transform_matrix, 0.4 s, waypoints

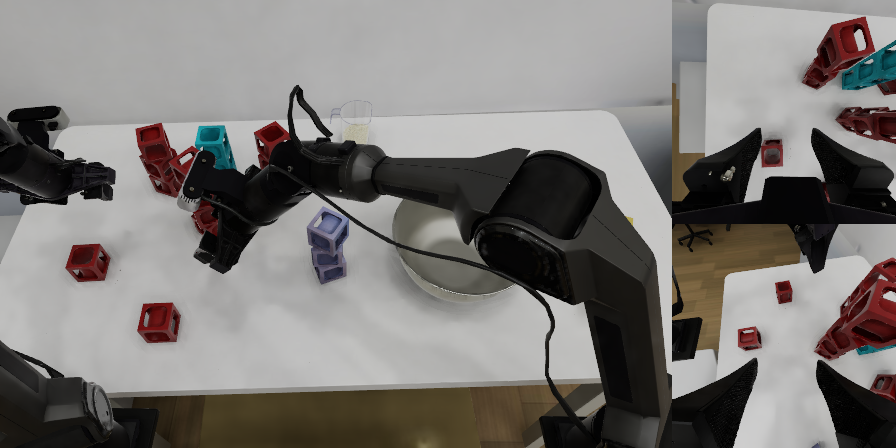R 266 188 141, 10 68 -73, 98 -17 -2, 68. L 353 403 128, 39 -5 -92, 3 -100 7, 67. Camera -123 0 695, 59 2 -81, 1 -100 -2
right matrix: 0.142 0.985 0.099 0.266 0.718 -0.172 0.675 0.188 0.682 -0.025 -0.731 0.141; gripper: 0.068
left matrix: 0.920 0.035 0.390 0.353 0.059 -0.997 -0.049 0.403 0.387 0.068 -0.920 0.128; gripper: 0.067

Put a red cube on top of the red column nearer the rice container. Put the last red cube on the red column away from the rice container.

right matrix: -0.029 0.999 -0.026 0.187 0.710 0.039 0.703 0.256 0.703 0.002 -0.711 0.076
left matrix: 0.906 0.043 0.421 0.287 0.043 -0.999 0.009 0.425 0.421 0.010 -0.907 0.084; gripper: 0.068
